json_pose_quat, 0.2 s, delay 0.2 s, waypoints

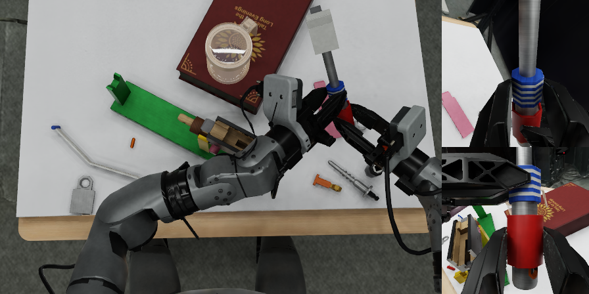R 300 -203 230, 70 69 -18, 65 -72 -26, 28. L 324 -181 259, 65 -72 -25, -43 -62 65, 25. Camera 125 -11 952, 18 -1 -98, -4 -100 0
{"right": {"position": [0.300, -0.203, 0.230], "rotation": [0.319, -0.744, -0.197, -0.554], "gripper": 0.028}, "left": {"position": [0.324, -0.181, 0.259], "rotation": [0.433, 0.791, -0.036, 0.431], "gripper": 0.025}}

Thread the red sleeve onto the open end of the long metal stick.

{"right": {"position": [0.310, -0.197, 0.252], "rotation": [0.322, -0.731, -0.206, -0.565], "gripper": 0.000}, "left": {"position": [0.324, -0.180, 0.256], "rotation": [0.427, 0.796, -0.034, 0.427], "gripper": 0.000}}
